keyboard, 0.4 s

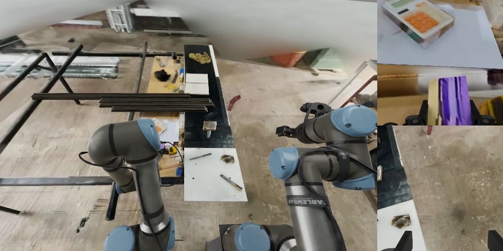R 433 549 384, 15 87 46, 96 -1 -30, 88. L -168 985 573, 6 70 71, 99 -10 2, 46. Camera 1027, 2 78 62, 100 -2 0

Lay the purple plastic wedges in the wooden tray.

L> f7 w1 z12
